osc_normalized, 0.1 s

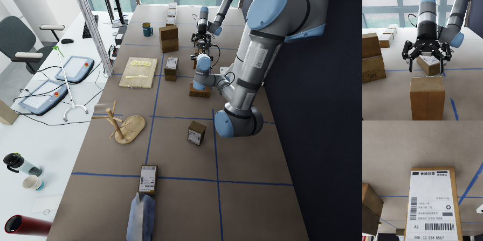R 294 -185 143, 8 87 -49, -100 8 -4, 88. L 297 14 206, -1 -86 -50, -100 1 1, 87. Camera 408 1111 1003, 1 -57 -82, -100 -3 1

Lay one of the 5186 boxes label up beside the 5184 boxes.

[-0.004, 0.028, -0.019, 0.000, -0.014, -0.023, -1.00, 0.000, 0.000, 0.000, 0.000, 0.000, 0.000, -1.00]
